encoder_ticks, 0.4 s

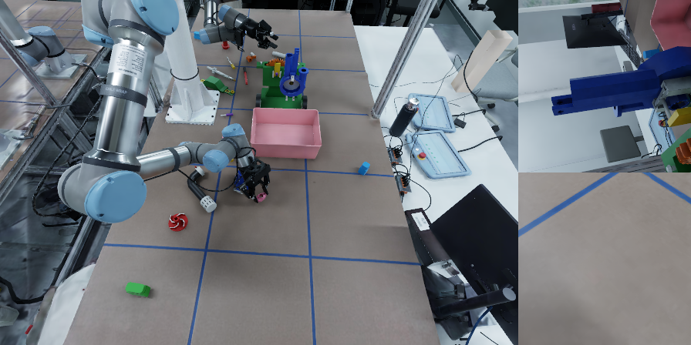R joints 31 -105 112 -68 82 110, 397 -578 46, 35 -35 -87, -70 -71 1, 54. L joints -12 -108 -111 -165 -43 78, 428 96 332, 83 -54 -15, -5 20 -98, 44. Camera 420 -1132 1012, -3 57 -82, 100 5 0
2402,855,3323,1271,2985,3297,54,1912,822,787,170,1553,2931,44

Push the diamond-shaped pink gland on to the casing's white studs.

2402,855,3323,1271,2986,3298,13,1886,693,787,324,1256,3230,45
